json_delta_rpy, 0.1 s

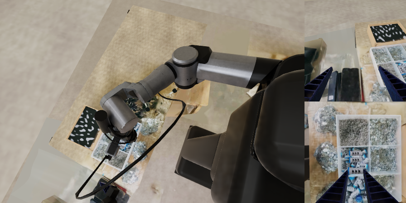R 413 96 70, 0 35 -94, 100 1 0, 34. L 412 326 158, 80 -11 -59, -13 -99 1, 103. Camera 272 68 761, 12 -27 -96, -93 -38 -1

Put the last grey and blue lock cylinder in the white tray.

{"right": {"position": {"x": 0.3, "y": -0.4, "z": -6.6}, "rotation": {"roll": -0.1, "pitch": 0.2, "yaw": 0.0}, "grip": 0.21}}
